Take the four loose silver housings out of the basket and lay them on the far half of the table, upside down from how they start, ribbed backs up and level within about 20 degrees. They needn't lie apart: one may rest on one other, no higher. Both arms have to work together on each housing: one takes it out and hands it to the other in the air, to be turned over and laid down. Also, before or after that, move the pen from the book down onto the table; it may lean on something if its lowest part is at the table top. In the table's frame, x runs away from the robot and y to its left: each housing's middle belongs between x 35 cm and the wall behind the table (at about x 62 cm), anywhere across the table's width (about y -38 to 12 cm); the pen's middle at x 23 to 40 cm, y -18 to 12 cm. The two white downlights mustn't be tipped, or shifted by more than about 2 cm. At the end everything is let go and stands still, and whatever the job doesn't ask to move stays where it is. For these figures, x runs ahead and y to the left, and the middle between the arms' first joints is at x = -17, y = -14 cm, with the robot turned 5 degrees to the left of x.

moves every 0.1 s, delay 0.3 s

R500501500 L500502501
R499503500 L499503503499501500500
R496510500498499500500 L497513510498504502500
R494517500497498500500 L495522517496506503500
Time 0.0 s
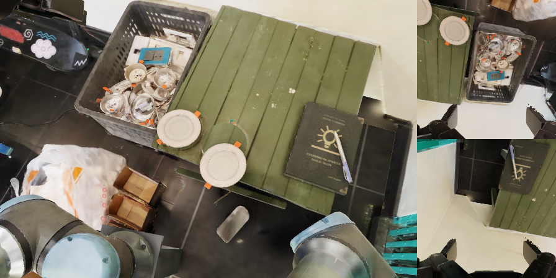C568 R593585315510588546402501520088 L430587346507588546402498520087

R490530499494497500500 L491538529493510505500
R487538499493496500500 L489548537491513505500
R483548499491495500500 L486560546489516506500
R482552499491495500500 L485563549489517506500
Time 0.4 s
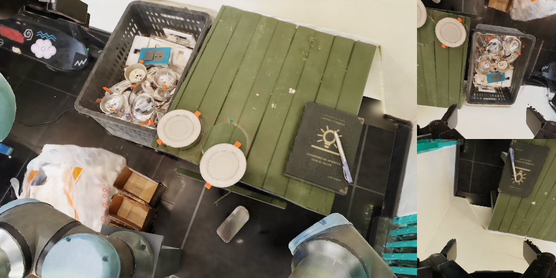C568 R592589314510589544402502518088 L429592350507590543403496525087

R481555499491495500500 L484566552488518505460
R481555499491495500500 L484564552488519504460
R481555499490494500500 L484565552488519503460
R481555498490494500500 L484565551489519503460
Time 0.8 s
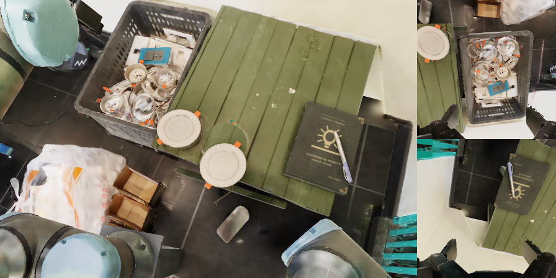C568 R586606314508593535401503512088 L424613366508595529411494544087

R481555498490494500500 L485566551489519502472
R481555498491495501500 L485566551488520502481
R481555499490494501500 L485566552488520501492
R481555499490494501500 L484566552488520500500
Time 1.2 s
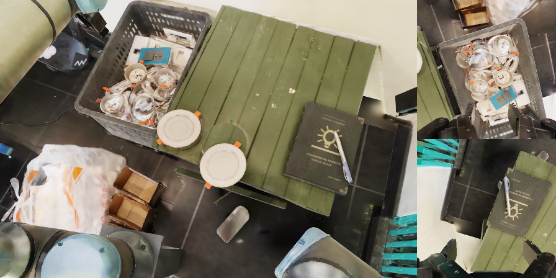C568 R579626314505597524400505504088 L418636384508599513424498565041

R481555499490494501500 L485566549489518499500
R481554498491495502500 L485566546489518499500
R483547498492495502500 L489568536491514499500
R485542499493495501500 L491571529493512499500
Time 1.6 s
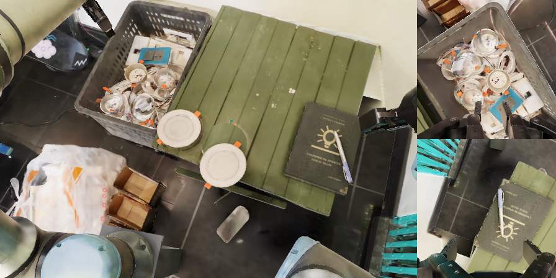C568 R573645313503599512400503497088 L413660403508600496442508581028

R490529499495497501500 L496565515496507499500
R493521499496498501500 L498558508498504499500
R497509499 L500548499
R498506500 L501547497
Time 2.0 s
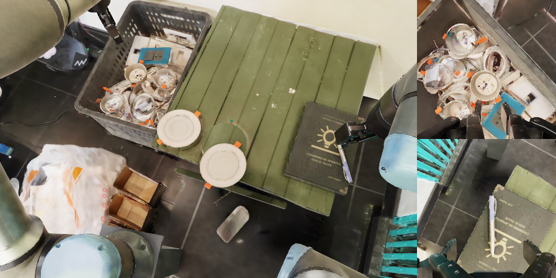C568 R567662313501600502400501490088 L409684415508598484457518589028

L501536496
L501528497
L501513498
L501506499
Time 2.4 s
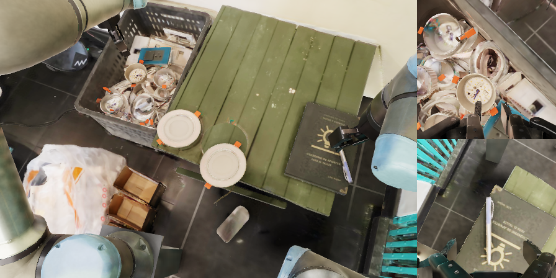C568 R566666312500600500401500489088 L409702416508598483459519589028

hold
hold
hold
hold
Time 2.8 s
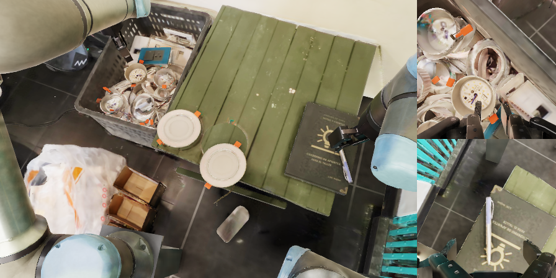C568 R566666312500600500401500489088 L409706416508598483459519589028

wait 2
R500506500500500500460 L500506500
R500512500500500500460 L500511500
R499524499500500500460 L499520500
R499531499500499500470 L499524499
R499537498500499500484 L499523498
R500536499500499500495 L499518498
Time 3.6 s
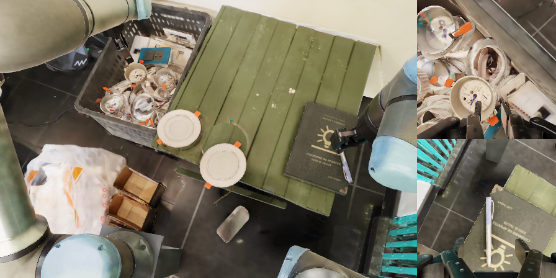C568 R566669312500600500401500489063 L409709415508598483459519589028

R500527499 L499512499
R500518500 L500510499
R500509500 L500508499
R500506500 L500508499
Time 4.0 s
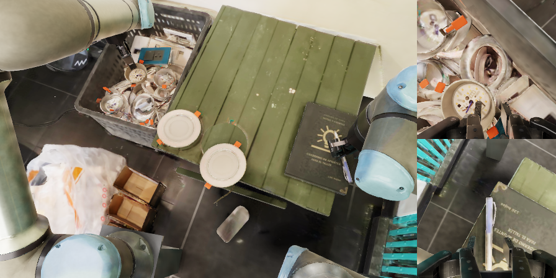C568 R565681312500600500401500488040 L409716415508598483459519589028

R501502500 L500506500
L500504500
L500502500
hold
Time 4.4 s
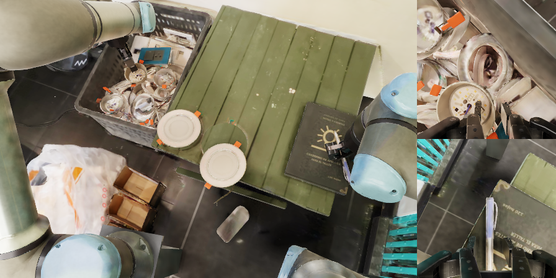C568 R565685312500600500401500488040 L409719414508598483459519589028

hold
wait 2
R500500500500500500460 L500500500500500500472
R500500500500500500460 L500500500500500500472
R500500500500500500463 L500500500500500500473
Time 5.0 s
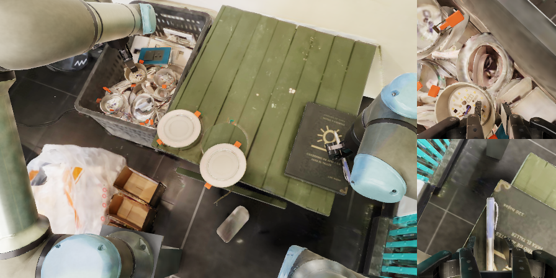C568 R565685312500600500401500488040 L409720414508598483459519589028

R500500500500500500478 L500500500500500500488
R500500500500500500491 L500499500500500500494
R500500500500500500491 L500497500500500500494
R500494500500500500491 L500481501500500500494
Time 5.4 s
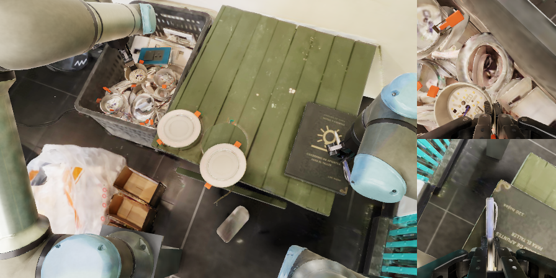C568 R565685312500600500401500488009 L409720414508598483459519589006

R500489500 L499465502
R499483502 L500446503499500500494
R497482503 L501440504499499499494
R486482511 L509431498495497496494
R477483518 L517427492492494492494
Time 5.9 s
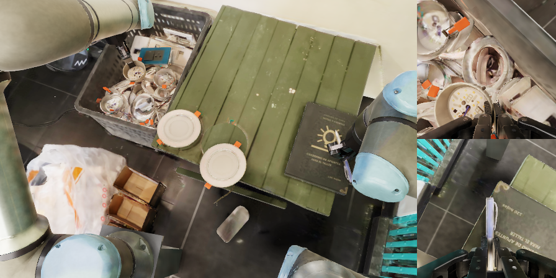C568 R565683312500600500401500488009 L409713414508598482459520589006

R464490528 L530432481485490488494
R458496532 L539440474481487485495
R452500536 L548452467476485484495
R452500537 L550458465474485483495
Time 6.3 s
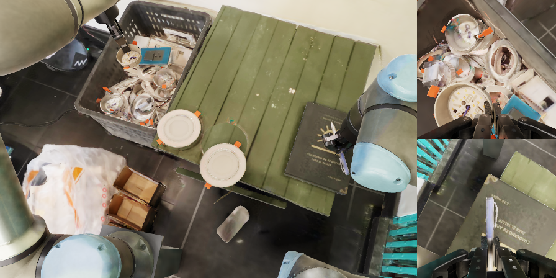C568 R560677316500600500401500488009 L413690412515595474457530585006

R452500537 L551463464471485484495
R453500536 L552465464470486484495
R455502534 L552464464469488486495
R457504532 L552464464469489486495
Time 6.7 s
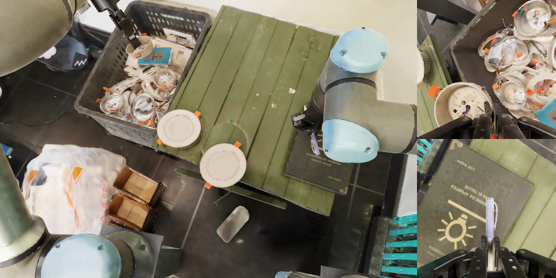C568 R543676329500600500401500488009 L430673400539579453452562563006

R469512523 L552464464468491486495
R480517515 L552464464468491486495
R492521506 L552464465468493487495
R496521503 L551465465468495488495
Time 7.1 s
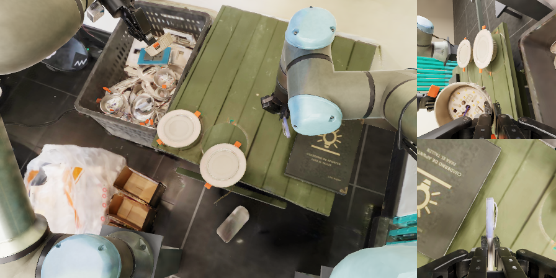C568 R528677341500600500401500488009 L449660386560547435459588525005

R499520501 L545469469471497489495
R499520499 L539473473474498490495
R499515500 L527481482482499493495
R500512499 L519487487488500495495
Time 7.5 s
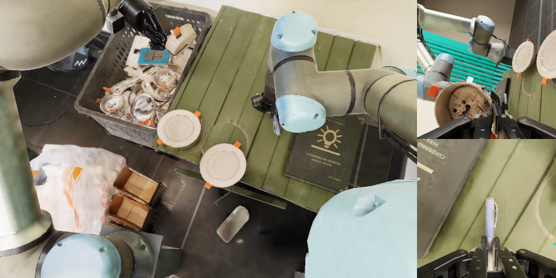C568 R524684344500600500401500488009 L467647373570508429473595485005

R500507500 L508494494495500498495
R500504499 L504497498
hold
hold
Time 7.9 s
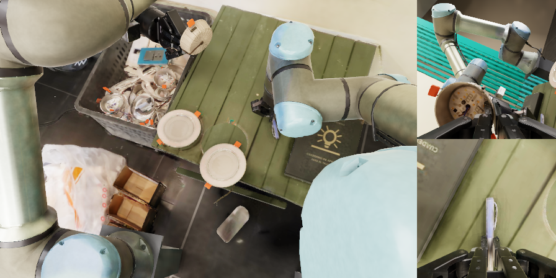C568 R524689344500600500401500488009 L477641367571487430481591464006

hold
hold
R500500500500501500523
R500499500500501500523
R500489500500501500523
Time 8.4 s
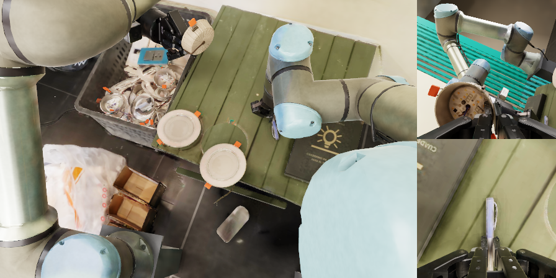C568 R524690344500600500401500488009 L477641367571486431482591463006

R500479500500500500512
R499467502
R499463502
R495455503504499503500
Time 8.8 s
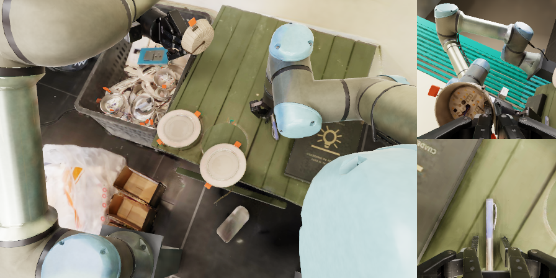C568 R524688343500600500401500489032 L478640367571486431482591463006

R492451504507499506500
R485453508514498511540
R481460510517498515540
R475467512522496519540
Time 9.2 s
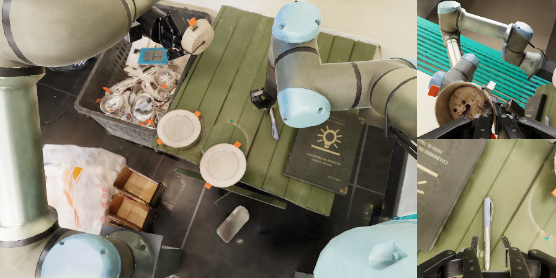C568 R523674344498600502401498488032 L478640367571486431482591463006

R473470514524496520540
R471474514526496521529
R471475514527497521518
R471475514527496521506
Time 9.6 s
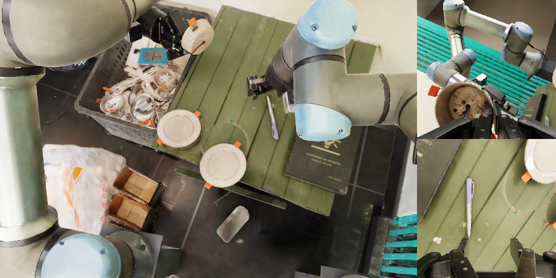C568 R516660348479595524403483483064 L477640367571486431482591463006

R471475514527497520500
R471476514527497520500
R471476513527498520500
R471476513527498520500
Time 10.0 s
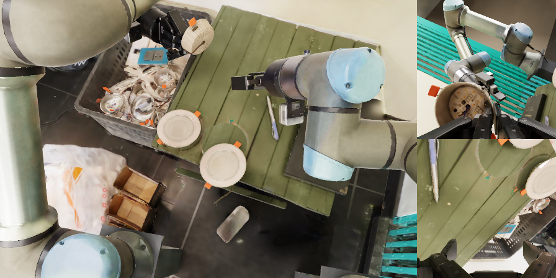C568 R506651353455573552411467469087 L477640367571486431482591463005

R471476513527498519500
R473478512526498518500
R474478511525499517500
R480483508519499514500
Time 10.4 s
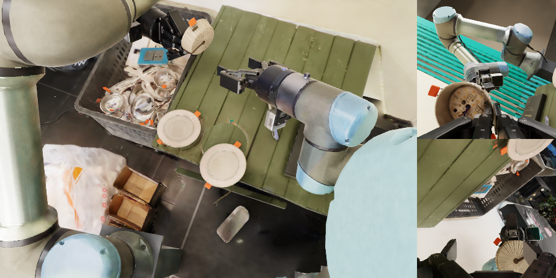C568 R495642358439538570421459454087 L477640367571486431482591463005

R483487507515500511500
R491493504508500506500
R494496502505500504500
hold
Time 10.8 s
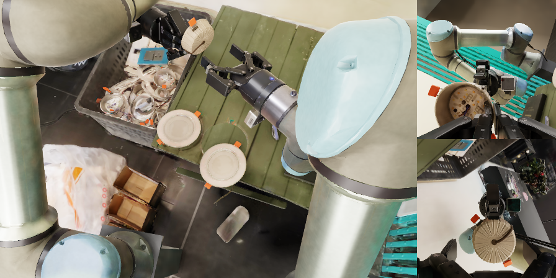C568 R487634362434504575430460441087 L477640367571486431482591463005

hold
hold
hold
R496499504
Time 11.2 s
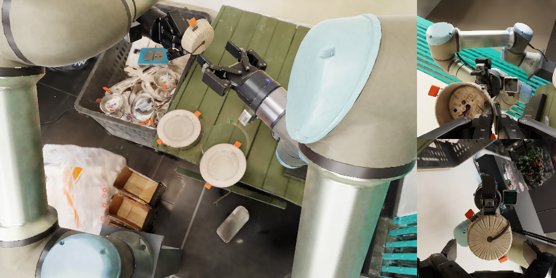C568 R485633363434496575432461438087 L477640367571486431482591463005

R493499508
R487499514
R484499518
R484499517
R488499514
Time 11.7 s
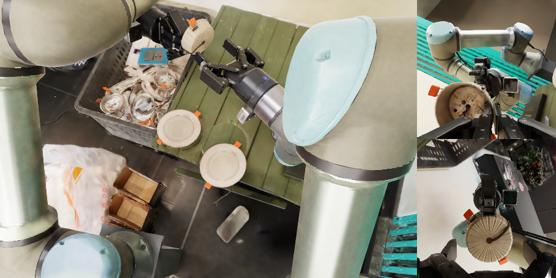C568 R483632364434496575432461438087 L477640367571486431482591463005

R492500509
R494500507
R497501504
R499501502
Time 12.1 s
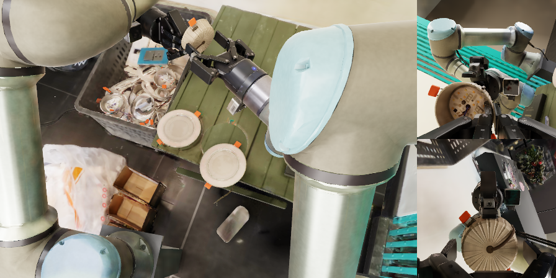C568 R478632370434496575432461438087 L477640367571486431482591463005

R500501500500500500460
R501500500500500500460
R501500500500500500460
R500500500500500500460
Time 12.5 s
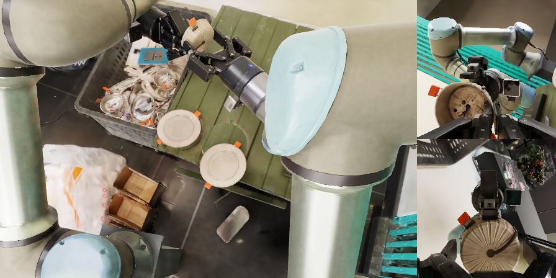C568 R477632371434496575432461438086 L477640367571486431482591463005

R500500500500500500460
R500500500500500500460
L500500500500500500523
L500500500500500500523
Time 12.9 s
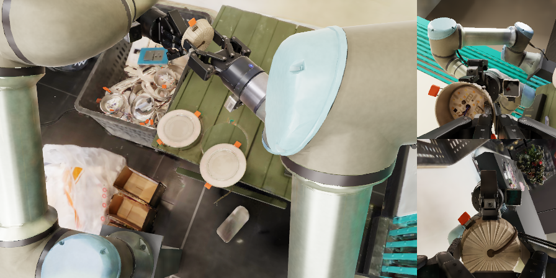C568 R477632371434496575432461438078 L477640367571486431482591463005

R501500499 L493501507500500500523
R502500498 L486503513500500500512
R506501495 L478505518
R508500492 L477507518500500502500
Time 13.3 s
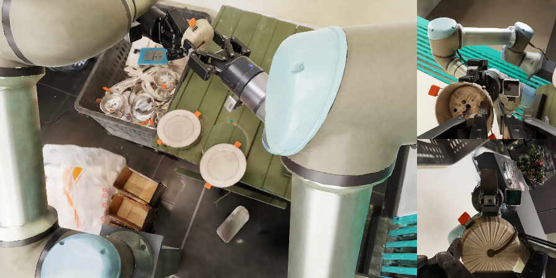C568 R477632371434496575432461438078 L477640367571486431482591463022

R514504493496500496490 L475511512503500508500
R518506496493500494490 L474515506505501514500
R529514501487500488490 L465521501509500523500
R536519503483500485490 L456525502511500529500
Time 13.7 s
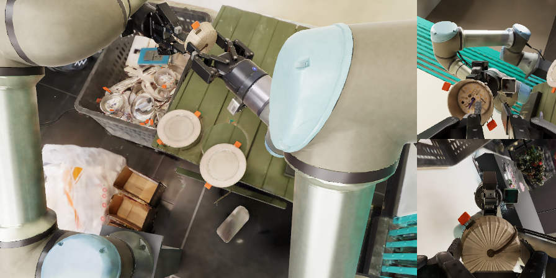C568 R479633369434497575432461438078 L470642373571487431480591463028

R546525505478500480490 L447530502514497535540
R549527505477500478490 L445532502515496536540
R552528505476500477490 L443532502516494537540
R552528504475500477490 L443532503516493536540
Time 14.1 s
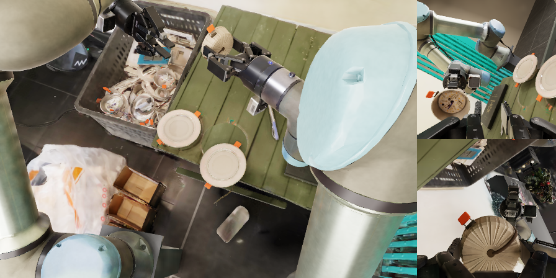C568 R490639369435521573426461446078 L457651374571516431455585474028

R553528505475500477490 L443533504516491535534
R553528505475500477490 L443533504517490534522
R553528505475500477490 L443532504518488534509
R554527504474500477490 L442532503519487533500
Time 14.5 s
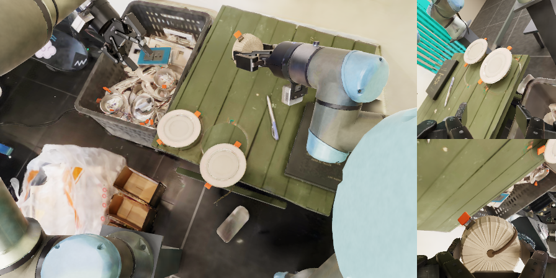C568 R508650371447559560416468457077 L437663376558559444422561484072

R554528505475499477490 L443532503520486532500
R553529504475499477490 L443533504521486530500
R548536504477500478490 L450538504520487526500
R545540504478500480490 L457544503518489522500
